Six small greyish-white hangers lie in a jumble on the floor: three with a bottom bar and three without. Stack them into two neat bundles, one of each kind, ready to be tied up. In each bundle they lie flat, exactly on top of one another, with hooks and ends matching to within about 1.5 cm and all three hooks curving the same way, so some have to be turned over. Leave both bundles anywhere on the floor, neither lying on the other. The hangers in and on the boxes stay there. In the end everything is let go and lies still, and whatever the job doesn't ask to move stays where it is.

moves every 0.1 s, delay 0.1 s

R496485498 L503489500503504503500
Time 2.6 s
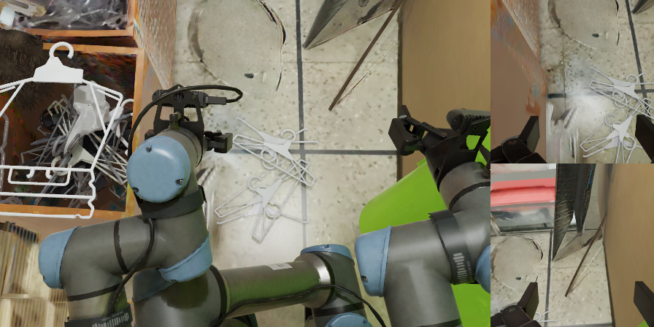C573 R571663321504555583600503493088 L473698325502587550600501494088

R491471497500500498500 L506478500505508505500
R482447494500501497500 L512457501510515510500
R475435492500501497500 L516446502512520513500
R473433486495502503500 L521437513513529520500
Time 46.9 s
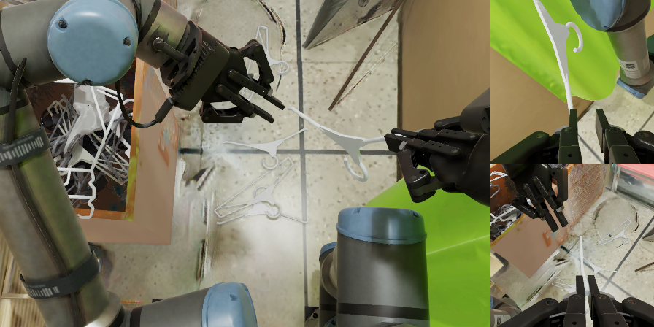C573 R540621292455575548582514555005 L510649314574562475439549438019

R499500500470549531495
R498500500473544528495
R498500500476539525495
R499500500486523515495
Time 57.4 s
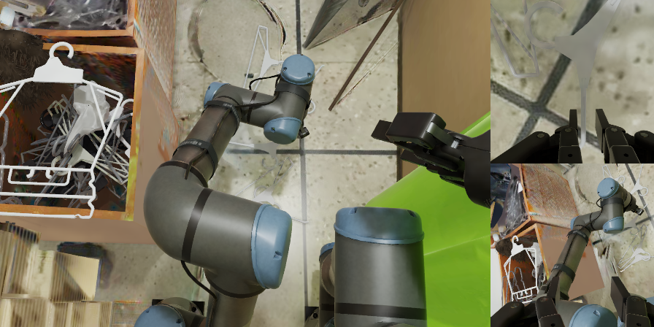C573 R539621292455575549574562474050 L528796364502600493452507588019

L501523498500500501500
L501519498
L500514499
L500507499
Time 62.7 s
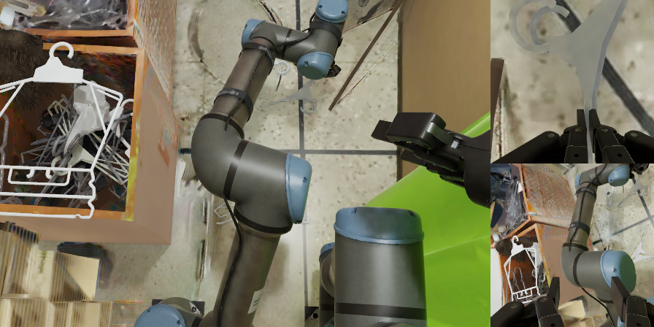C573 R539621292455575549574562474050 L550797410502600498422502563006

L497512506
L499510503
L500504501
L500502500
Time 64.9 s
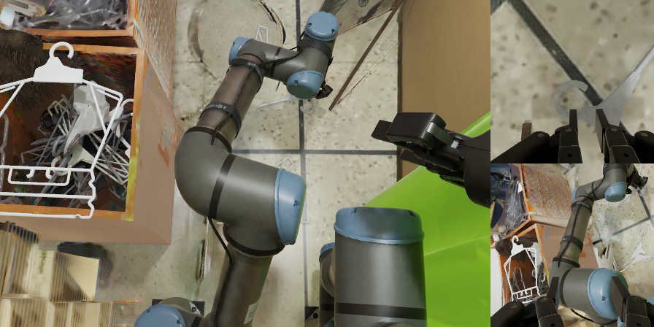C573 R539621292455575549574562474050 L540794388500600493423505564019

L474500427
L475502427499501499500
L475503427500502499500
L475502427501502498500
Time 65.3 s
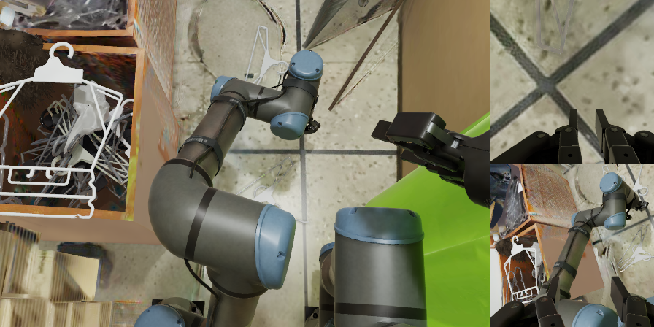C573 R539621292455575549574562474050 L531793361501600491424507565019

L476502431
L478503435501500498500
L485502454501500498500
L489502468
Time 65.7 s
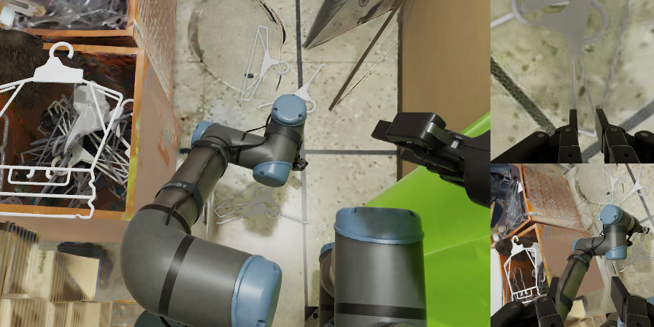C573 R539621292455575549574562474050 L522794336503600492425508566019

L496501487
L498502494
hold
hold
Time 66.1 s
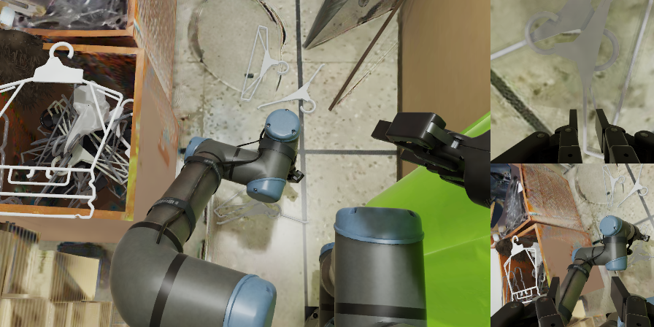C573 R539621292455575549574562474050 L520794331504600493425508566019

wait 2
L500507499502500501500
L500513499504500502500
L500519498505500503500
L500521499504500503500
L500517499
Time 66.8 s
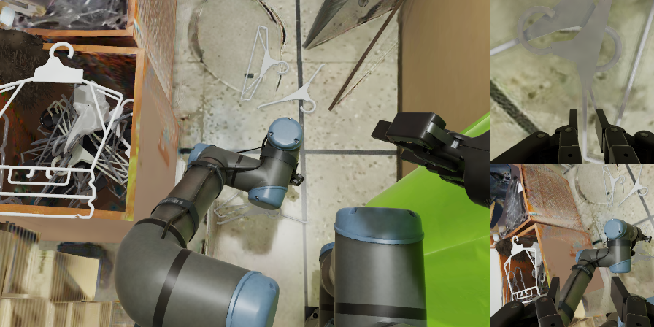C573 R539621292455575549574562474050 L520799331502600497425503566019

L500513499
L500506499
L500504499
hold
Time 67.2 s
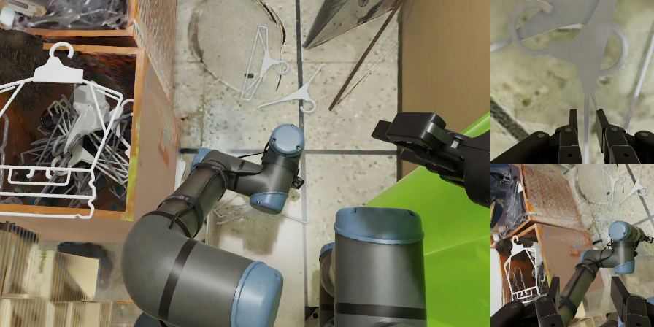C573 R539621292455575549574562474050 L520803331501600499425501566019

hold
L500501499500500500481
L500501499500500500481
L500501499500500500483
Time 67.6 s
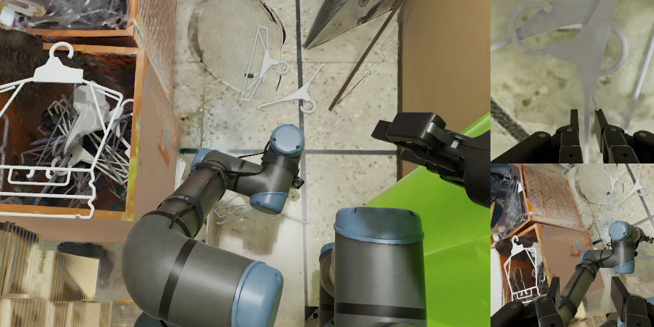C573 R539621292455575549574562474050 L520803331501600499425501566011

L500500500
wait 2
L500495500
L500490500
L500478501
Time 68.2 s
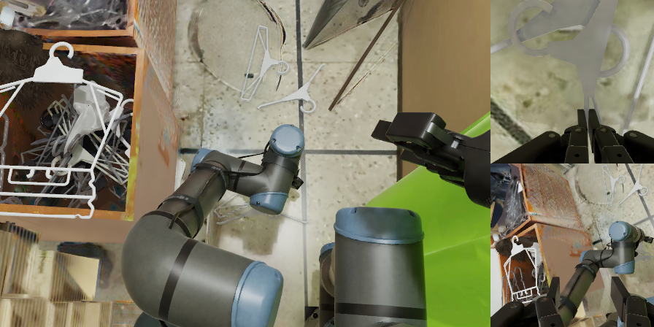C573 R539621292455575549574562474050 L520803330501600498425501566005

L500469501
L500471502
L500479501
L500490501
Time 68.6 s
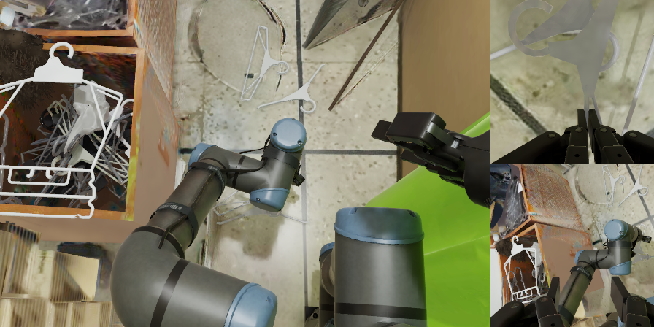C573 R539621292455575549574562474050 L520794330501600498425501566005

L500494501
L500498502
L500498502
hold
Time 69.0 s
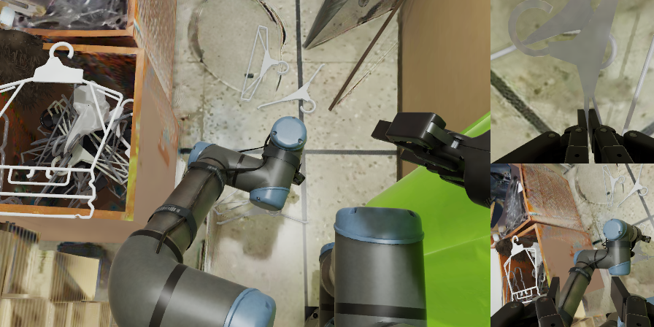C573 R539621292455575549574562474050 L520792330501600499425501566005

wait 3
L500500507499498500496
L499500515498497500496
L498501535497493502496
L498502549497490503496
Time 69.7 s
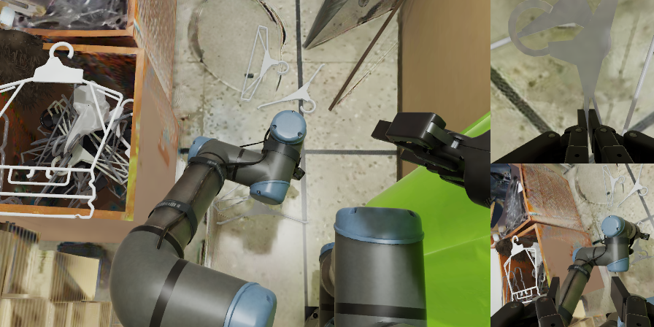C573 R539621292455575549574562474050 L520792334500600498423502564005

L497503566496487503496
L495504570496486503496
L494504574497486503496
L494504573497486503496
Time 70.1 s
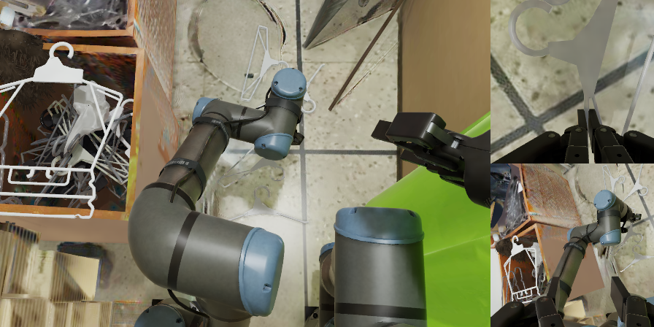C573 R539621292455575549574562474050 L519792358497600493414501551005

L493504573498487502496
L493504574499487502496
L493504573500487503496
L492504573500487503496
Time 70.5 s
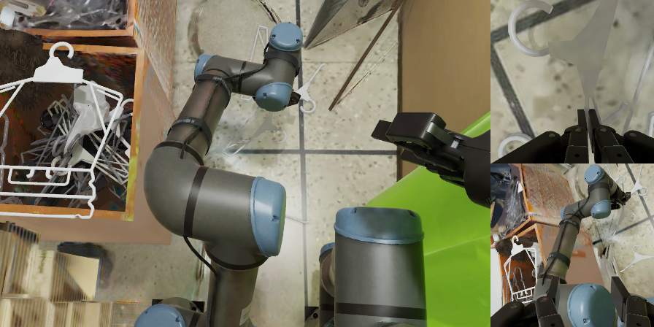C573 R539621292455575549574562474050 L517792386496600491407499536005

L491505574501488502496
L491505574502488502496
L490506573503487500496
L490506573504486499496
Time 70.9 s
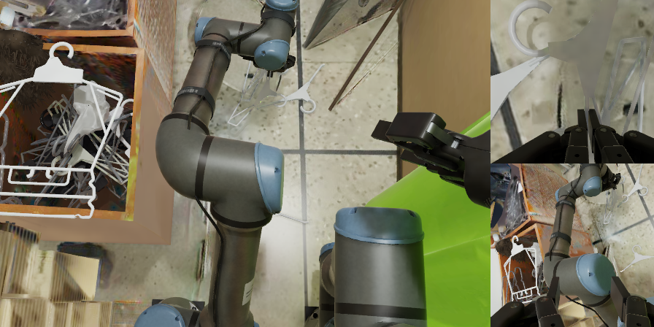C573 R539621292455575549574562474050 L515793413494600493402496521005

L489506568505486497496
L491505562505487496496
L493505543504490496496
L496504529503494497496
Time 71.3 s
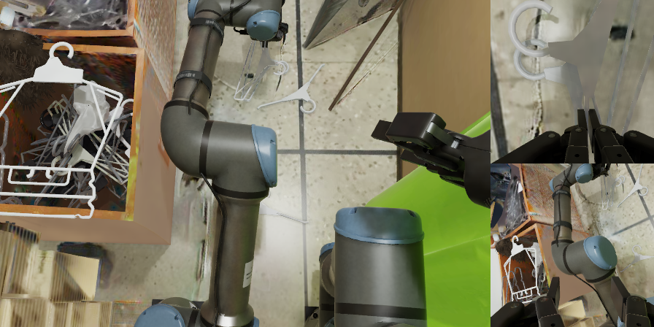C573 R539621292455575549574562474050 L511793438499600499400499504005

L499504511501497499496
L499503505
L500504499
L500504500
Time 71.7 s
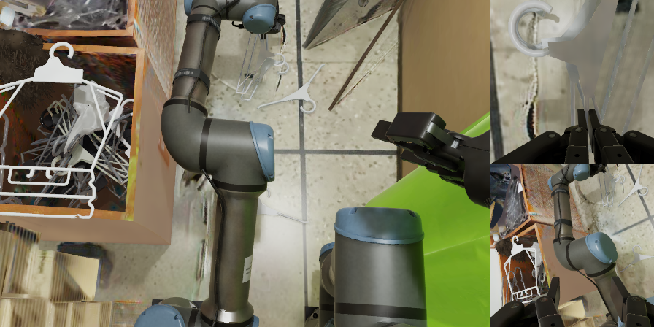C573 R539621292455575549574562474050 L510793443501600501400501500005

L500504499
L500503500
hold
hold
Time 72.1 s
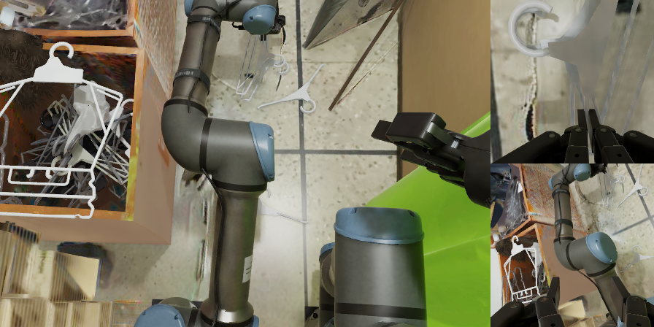C573 R539621292455575549574562474050 L510794443500600500400500500005

hold
hold
L504505498
L508509498
L510513498
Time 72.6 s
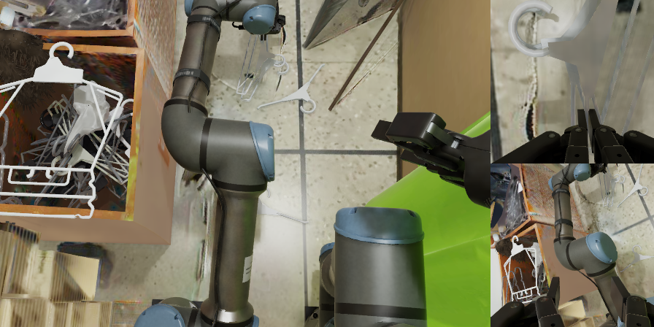C573 R539621292455575549574562474050 L511795443501600500400501500005

L510514498
L506512499
L503511499
L501506500
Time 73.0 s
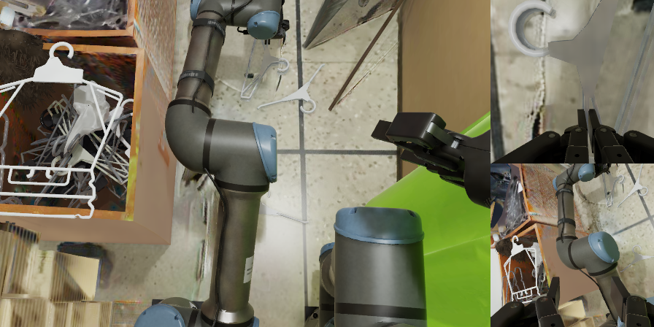C573 R539621292455575549574562474050 L514800442501600500400501500005

L501503499
L501501500500501500514
L501500500500501500514
L501499501500501500514
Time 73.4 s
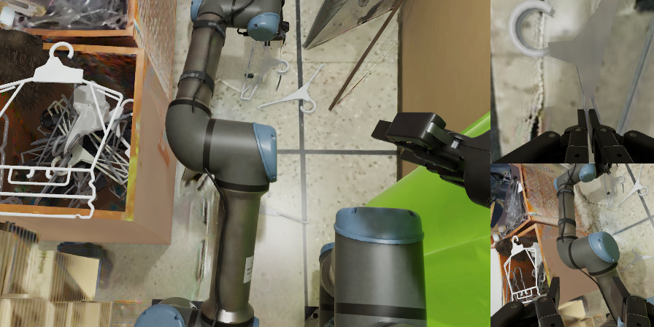C573 R539621292455575549574562474050 L514801442501600500400501500010

hold
hold
hold
hold
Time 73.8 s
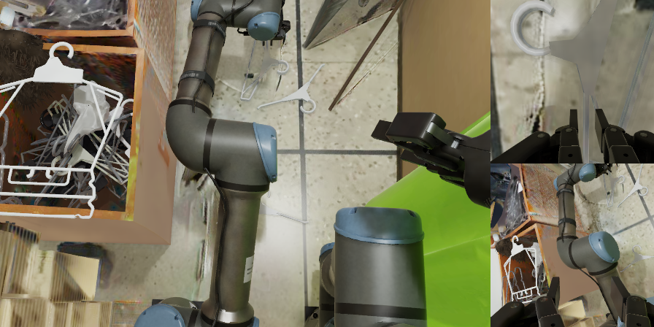C573 R539621292455575549574562474050 L514801442501600500400501501019

L500493497
L499485495499502501500
L498481474496510503500
L497480457494518504500
L500486435492525504500
L502491429492528504500
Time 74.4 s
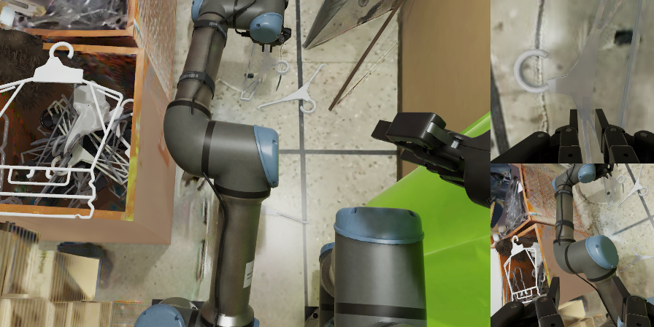C573 R539621292455575549574562474050 L513796431497600494401498516019

L507494423493529503500
L511492425495529501500
L514492426496529499500
L515493426497530498500
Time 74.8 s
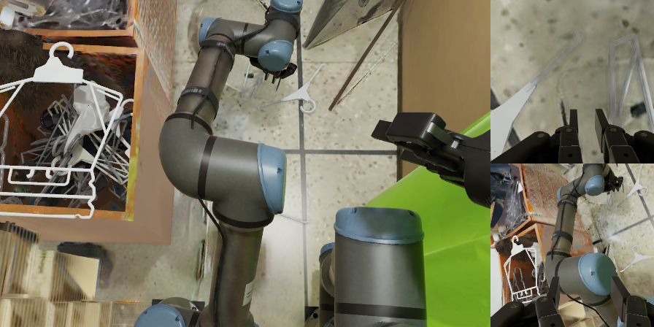C573 R539621292455575549574562474050 L516794403490599488414498550019

L512495425497529497500
L510497424498529497500
L508498425498529497500
L509499425499529497500
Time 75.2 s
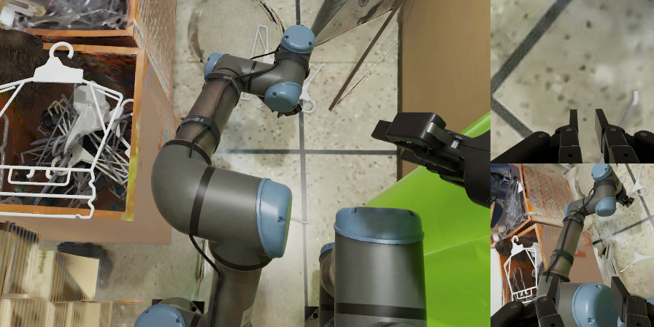C573 R539621292455575549574562474050 L520794375489599488438503579019

L508500425500529496500
L509499424501529495500
L509499424502530494500
L509500425502530494500
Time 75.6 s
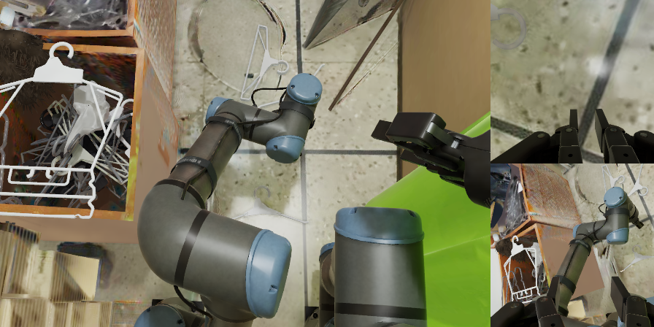C573 R539621292455575549574562474050 L522794347490599491472506596019

L507501425503531494500
L507501425504531494500
L506502430504529494500
L505502437504526494500
